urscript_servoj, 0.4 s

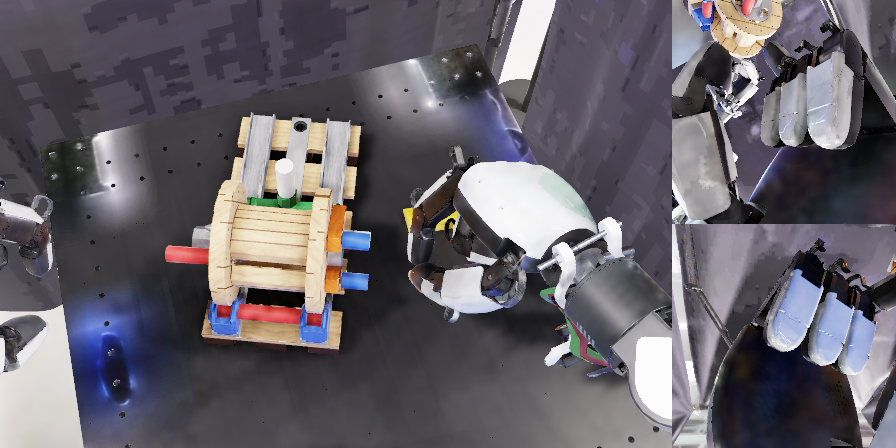R joints -38 -60 41 -114 -57 94, 434 -73 101, 25 85 -47, -97 23 -9, 0, tips 34 82 66, 33 57 71, 25 75 6, 39 75 -6, 52 74 -22. L joints 36 -36 62 31 -33 17, 455 212 182, 1 -64 -76, 91 -32 28, 27, tips 23 -95 69, 22 -41 71, 23 -72 9, 39 -70 -3, 56 -67 -12. Camera 171 74 698, 47 -14 -87, -29 -96 0
servoj([-0.6618, -1.0412, 0.7073, -1.9868, -0.9968, 1.6458]) # right
rq_move(255) # right
set_thumb([0.034, 0.082, 0.066]) # right
set_index([0.033, 0.057, 0.071]) # right
set_middle([0.025, 0.075, 0.006]) # right
set_ring([0.039, 0.075, -0.006]) # right
set_little([0.052, 0.074, -0.022]) # right
servoj([0.6218, -0.6250, 1.0809, 0.5337, -0.5728, 0.2889]) # left
rq_move(183) # left
set_thumb([0.023, -0.095, 0.069]) # left
set_index([0.022, -0.041, 0.071]) # left
set_middle([0.023, -0.072, 0.009]) # left
set_ring([0.039, -0.070, -0.003]) # left
set_little([0.056, -0.067, -0.012]) # left

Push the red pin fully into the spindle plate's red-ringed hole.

servoj([-0.6889, -1.1390, 0.7320, -1.9089, -1.1182, 1.6812]) # right
rq_move(167) # left
set_thumb([0.023, -0.094, 0.069]) # left
set_index([0.022, -0.042, 0.071]) # left
